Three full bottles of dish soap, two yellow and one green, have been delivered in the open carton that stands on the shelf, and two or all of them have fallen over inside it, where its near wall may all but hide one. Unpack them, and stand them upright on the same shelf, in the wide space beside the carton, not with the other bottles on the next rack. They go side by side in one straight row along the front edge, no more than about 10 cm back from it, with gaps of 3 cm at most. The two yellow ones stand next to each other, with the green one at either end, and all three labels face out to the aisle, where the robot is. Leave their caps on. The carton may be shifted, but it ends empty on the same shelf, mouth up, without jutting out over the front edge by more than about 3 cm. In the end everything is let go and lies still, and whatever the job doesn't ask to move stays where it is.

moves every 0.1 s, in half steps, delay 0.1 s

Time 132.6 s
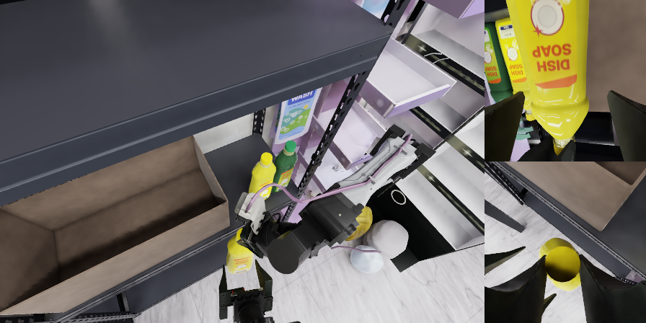C557 R498645293420553530539507592032 L498668277478557579402488482086

R529354530503486520490 L496498503501494494500
R531370534506482517490 L493500505499494497500
R529394530507484513490 L494500506
R523414533508482511490 L494500506
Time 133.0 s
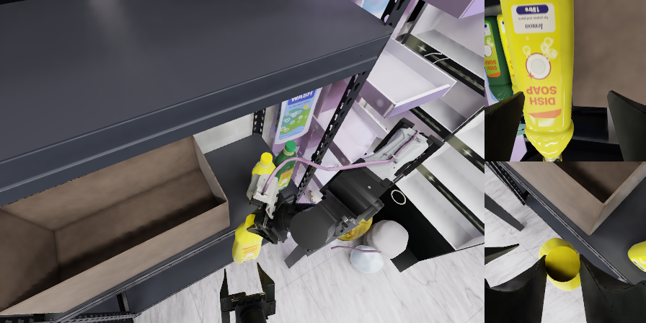C557 R505630298417551523529503596032 L499667275479557580402491480086

R516426537505484512490 L494500506
R514432533502484513490 L494500506
R509438528500484512490 L494500506
R503446523500486512490 L494500506
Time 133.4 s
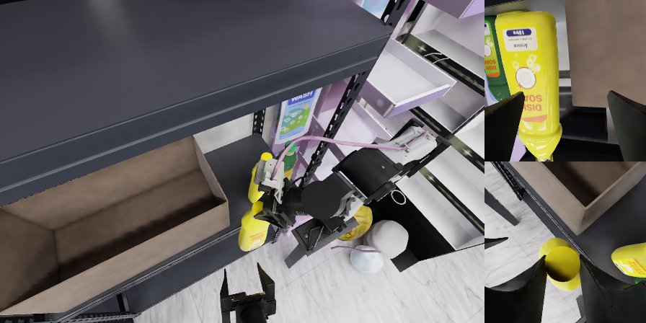C557 R507626304416551519522500598032 L499667275479557580402491480086

R500450516499486511490 L494498506
R499450506498488512490 L494498506
R495454504498490512490 L494500506
R493456505496492511490 L494500506
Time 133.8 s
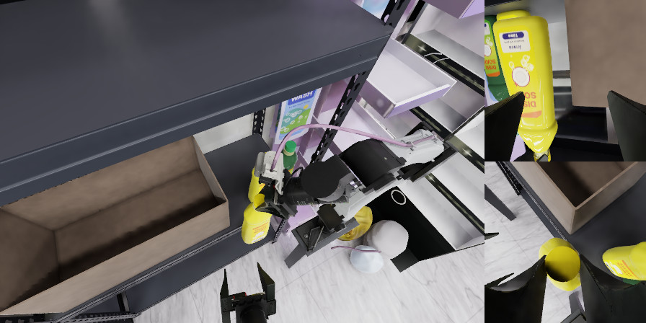C557 R507626307417553516518497598032 L499667275479557580402491480086

R490456510495494513490 L494500506
R491456508497494514490 L495500504
R492454502497496514490 L495500504
R495456497497496514490 L495500504
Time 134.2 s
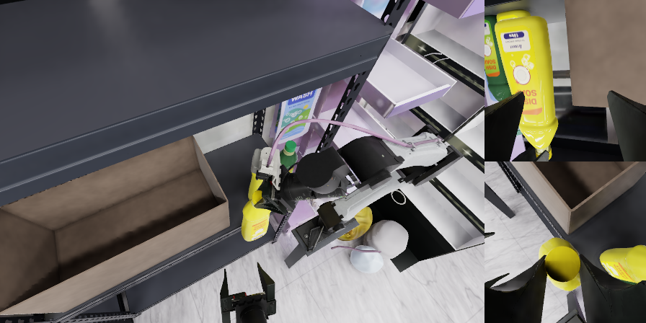C557 R506626309417553515516497599032 L499667275479557580402491480086

R496458495497496514490 L495500504
R496456495497498514490 L495502504
R495456497496498516490 L494500506
R497456498496498516490 L494500506
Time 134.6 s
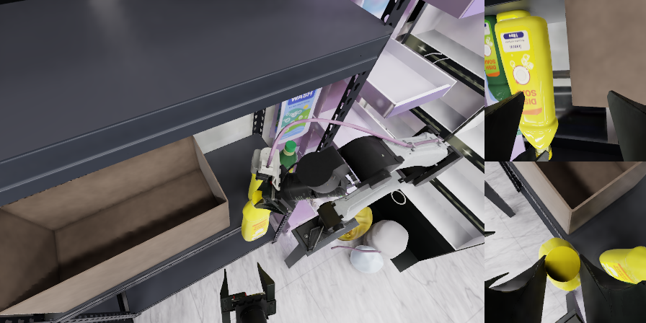C557 R506626309417553514515497599032 L499667275479557580402492480086

R497458498497498514490 L495500504
R497458498495500513490 L495500504
R495458497495500513490 L495500504
R495458497494500515490 L494500506
R495458497494500515490 L494500506
R497458498495500513490 L495500504
R497458498495500513490 L495500504
R495458497495500513490 L495500504
R495458497494500515490 L495500504
R495458497494500515490 L495500504
R497458498495500513490 L494500506
R497458498495500513490 L494500506
R495458497494500515490 L494500506
R495458497494500515490 L495500504
R495458497495500513490 L495500504
R497458498495500513490 L496500503
R495458497494500515490 L496500503
R495458497494500515490 L496500503
R497458498495500513490 L496500503
R488464505497498514490 L496500503
R481468513501498514490 L496500503
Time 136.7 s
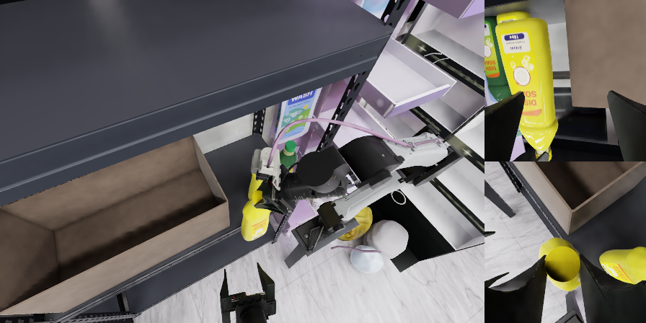C557 R506626309417553514515497599032 L499668275479557579402492480086

R473470528503496515490 L496498503
R469472538506494515490 L496498503
R467478546508490511490 L496498503
R463480546508486509490 L496498503
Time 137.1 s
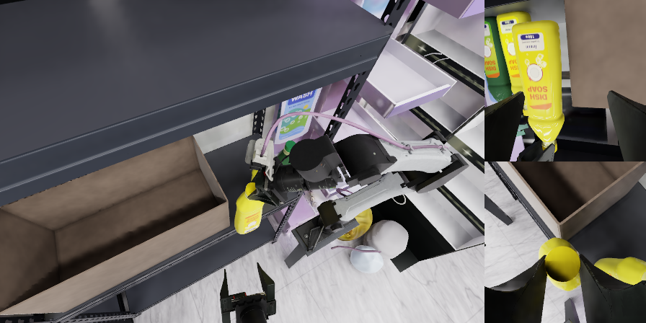C557 R502626317415550518518496598032 L499668275479557579402492480086

R455488543505484507490 L496498503
R447498541504482505490 L496498503
R452502533502480505490 L496498503
R458498527501480507490 L496498503
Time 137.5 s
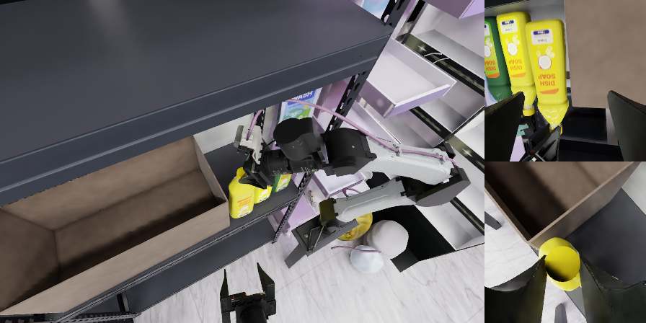C557 R496630329417551520519494598032 L498668275479557579402492480086

R466492515501480510490
R470488508502482513490
R477490496500482512490
R483496490500484509490
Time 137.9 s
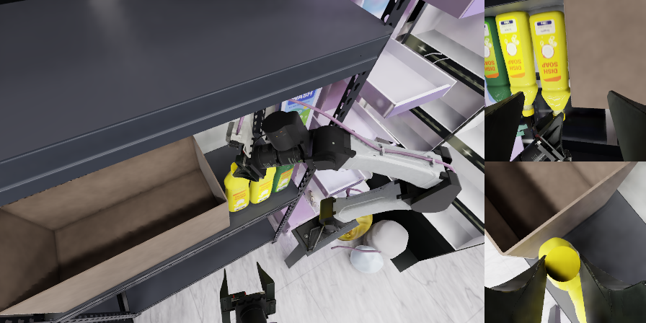C557 R493634334416552518517494598032 L498668275478557579402492480086

R486500488497486505490
R487498486497488505490
R489498487498490503490
R490500485497490501490
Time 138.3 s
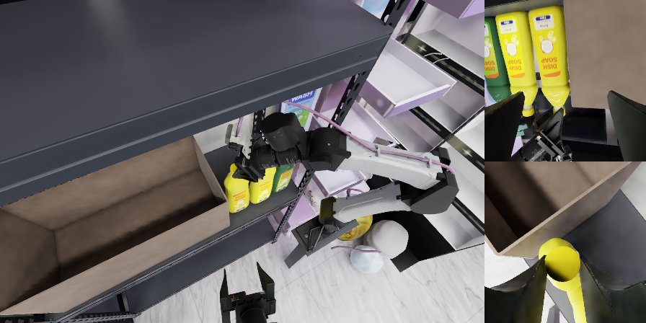C557 R492636335416552516516494599032 L498668275478557579402491480086

R492506486497490501490
R492512486497490498490
R493518487496492495490
R494524485496492495490
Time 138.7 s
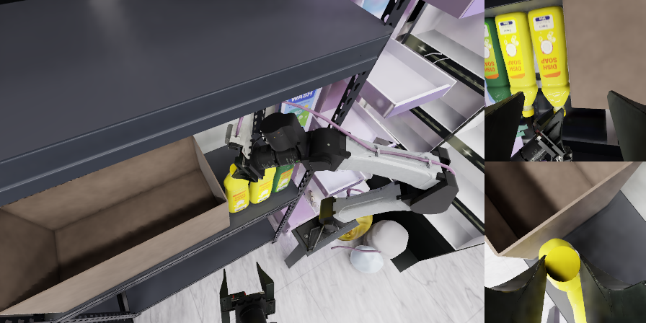C557 R492636335416552516515494599032 L498668275478557579403491480086

R494524485496492495490
R494524485496492495490
R493522487495492493490
R493522487495492493490
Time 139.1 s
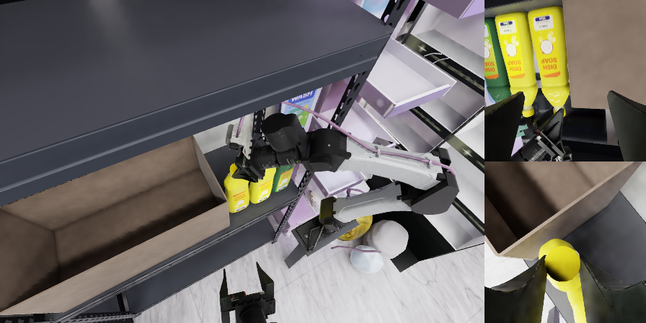C557 R492636334416551516515494599032 L498668275478557579403491480086

R493522487495492493490
R493522487495492493490
R493522487495492493490
R493522487495492493490
R493522487497492494490
R495516488496492495490
R497516489496494495490
R499516490496496495490
R498516492496496495490
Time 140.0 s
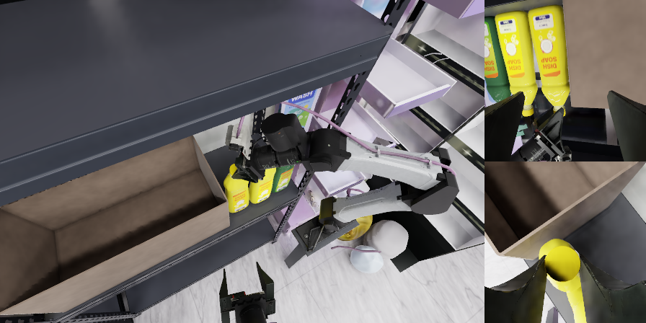C557 R492636334415551515513494599032 L498667275478557579402491480086

R498514492496496495490
R498516492496496495490
R498516492496496495490
R498514492496496495490
R498516492496496495490
R498514492496496495490
R498516492496496495490
R498514492495496497490
R499514493495496497490
R498516492496496495490
R499516490496496495490
R498516492496496495490
R500506496498498499533
R501496498500500500533
R500498500500500500527
R502496501
R502496501
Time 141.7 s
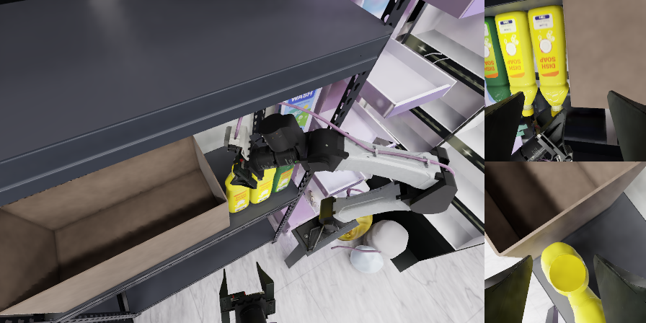C557 R492637334416552514513494599064 L498667275478557579402491480086

R502496501
R511472501
R519450504
R529420489501498510500
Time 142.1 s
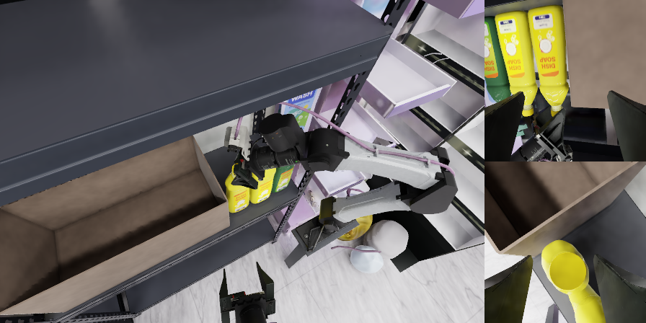C557 R493636334417554514513494599064 L498667275478557579402491480086

R535404478502496522500
R545418461500494532500
R549430450500492541500
R549456441496490544500
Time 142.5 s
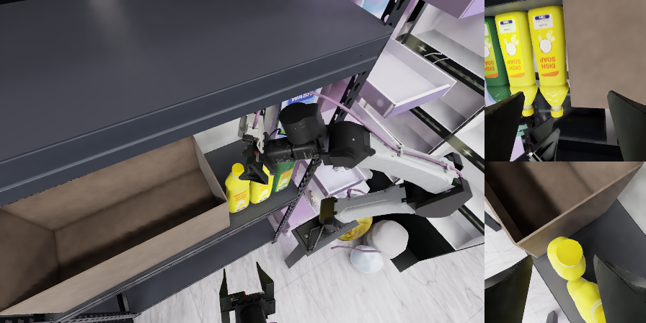C557 R499621330408538512511493599064 L498667275478557579402491480086

R547486446493492537500
R530500467493496521500
R525506475490498517500
R523504479492500518500
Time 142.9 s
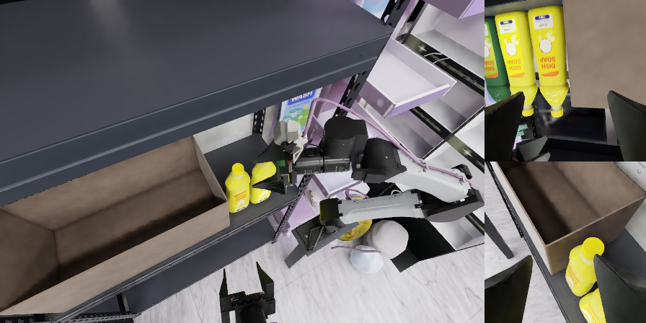C557 R505618322402520505504495600064 L498667275478557579402491480086

R529502477493498521500
R520500488494502515500
R517504494493502512500
R515504494494502510500
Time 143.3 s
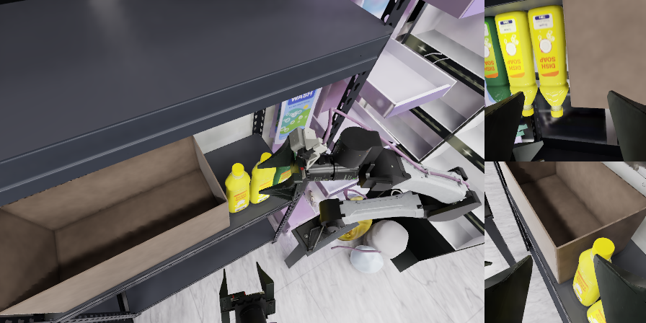C557 R508617318400509502502497600064 L498667275478557579402491480086

R518502492493500512500
R517500491493500512500
R517502491493500512500
R516504493493500512500
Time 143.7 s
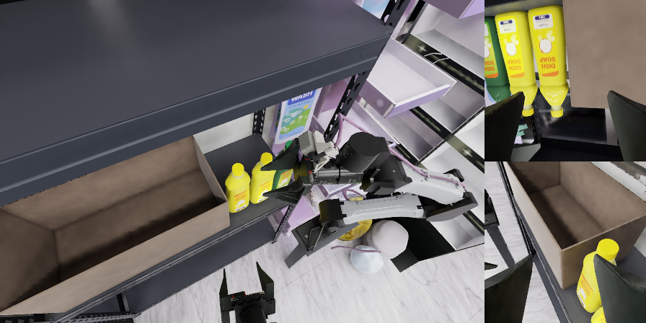C557 R511616316400501499499498600064 L498667275478557579402491480086

R511504497493502508500
R506504501495504502500
R503504504496504500500
R502504505496504500500
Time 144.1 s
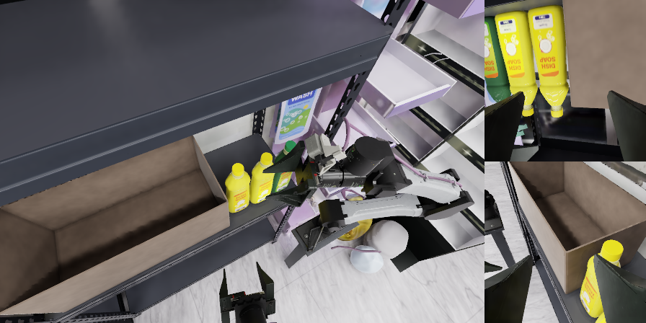C557 R512616315400498498498498600064 L498667275478557579402491480086

R502504505496504500500
R503504504496504500500
R503504504
R502504505496504500500
R503504504
R503504504
R503504504
R503504504
R503504504
R503504504
R503504504
R503504504
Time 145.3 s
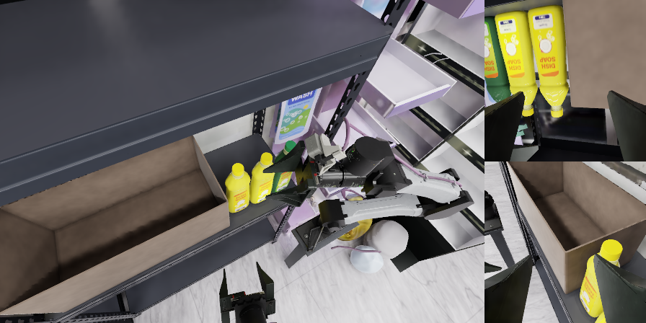C557 R512617315400498499499499600064 L498667275478557579402491480086

R501504503
hold
hold
hold
